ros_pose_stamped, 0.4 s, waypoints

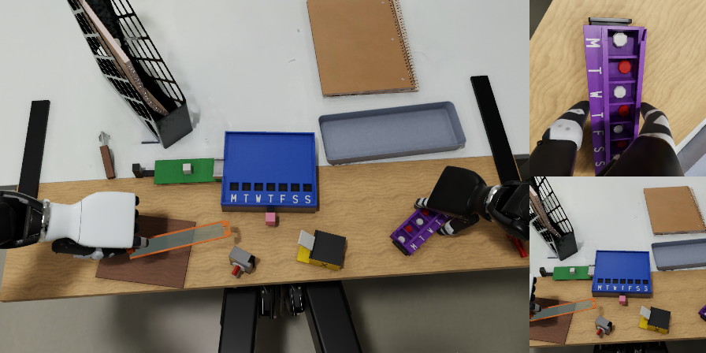R 447 -256 12, 12 11 -99, 73 66 16, 50, tips 10 34 210, 15 98 204, -3 54 137, -25 64 135, -47 75 135. L 366 273 87, -16 -20 -97, 20 -97 16, 12, tips 9 60 193, 17 126 183, 25 88 133, 47 95 126, 69 106 120. Camera 119 51 891, 42 0 -91, -1 -100 0
right_pose: {position: {x: 0.4471, y: -0.2563, z: 0.0124}, orientation: {x: 0.406, y: 0.910, z: 0.075, w: 0.031}}
right_gripper: {position: 0.0503}
right_thumb: {thumb_x: 0.0101, thumb_y: 0.0345, thumb_z: 0.2104}
right_index: {index_x: 0.0152, index_y: 0.0984, index_z: 0.2036}
right_middle: {middle_x: -0.0026, middle_y: 0.0545, middle_z: 0.1374}
right_ring: {ring_x: -0.0254, ring_y: 0.0636, ring_z: 0.1354}
right_little: {little_x: -0.0474, little_y: 0.0748, little_z: 0.1352}
left_pose: {position: {x: 0.3660, y: 0.2730, z: 0.0868}, orientation: {x: 0.987, y: 0.093, z: -0.090, w: 0.091}}
left_gripper: {position: 0.0118}
left_thumb: {thumb_x: 0.0089, thumb_y: 0.0601, thumb_z: 0.1934}
left_index: {index_x: 0.0168, index_y: 0.1257, index_z: 0.1834}
left_middle: {middle_x: 0.0252, middle_y: 0.0883, middle_z: 0.1333}
left_ring: {ring_x: 0.0470, ring_y: 0.0951, ring_z: 0.1258}
left_little: {little_x: 0.0688, little_y: 0.1064, little_z: 0.1201}

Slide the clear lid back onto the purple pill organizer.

right_pose: {position: {x: 0.4473, y: -0.2564, z: 0.0123}, orientation: {x: 0.406, y: 0.910, z: 0.075, w: 0.031}}
right_gripper: {position: 0.0355}
right_thumb: {thumb_x: 0.0102, thumb_y: 0.0342, thumb_z: 0.2104}
right_index: {index_x: 0.0153, index_y: 0.0990, index_z: 0.2036}
left_pose: {position: {x: 0.3204, y: 0.1373, z: 0.0921}, orientation: {x: 0.970, y: 0.211, z: -0.082, w: 0.088}}
left_gripper: {position: 0.0000}
left_thumb: {thumb_x: 0.0088, thumb_y: 0.0598, thumb_z: 0.1933}
left_index: {index_x: 0.0168, index_y: 0.1259, index_z: 0.1835}
left_ring: {ring_x: 0.0470, ring_y: 0.0951, ring_z: 0.1257}
